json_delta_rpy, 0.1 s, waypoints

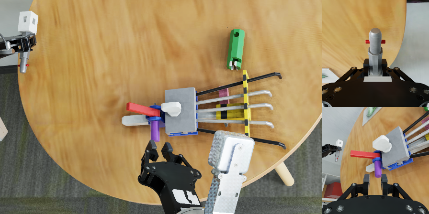R 437 6 64, 74 49 -45, 4 -71 -70, 18. L 637 290 48, 57 1 -82, -3 100 -1, 16. Camera 309 -208 715, 28 31 -91, 10 -95 -29

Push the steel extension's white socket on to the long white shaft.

{"right": {"position": {"x": 0.1, "y": -0.1, "z": -0.1}, "rotation": {"roll": 0.3, "pitch": -0.4, "yaw": 0.3}, "grip": 0.25}, "left": {"position": {"x": 0.6, "y": 0.1, "z": 2.1}, "rotation": {"roll": -0.2, "pitch": 0.2, "yaw": -0.1}, "grip": 0.00}}
